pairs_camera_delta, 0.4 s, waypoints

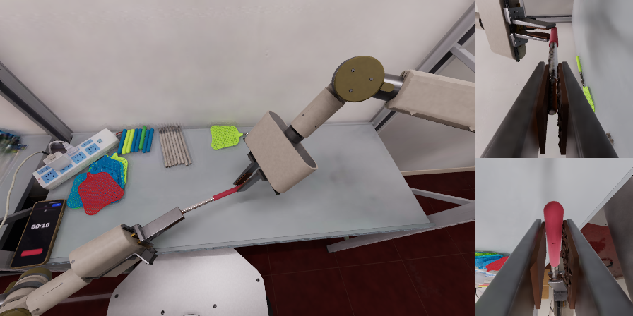R 11 64 463, -56 62 54, 43 78 -46, 11. L -136 128 430, 81 -47 34, -6 51 86, 5. Camera 551, 5 -52 -85

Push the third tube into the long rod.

R: position x=-13 y=+5 z=-4 rotation rx=+0.3 ry=+0.1 rz=-0.2 grip=-11 | L: position x=+0 y=+0 z=+0 rotation rx=-0.1 ry=+0.0 rz=+0.0 grip=-5
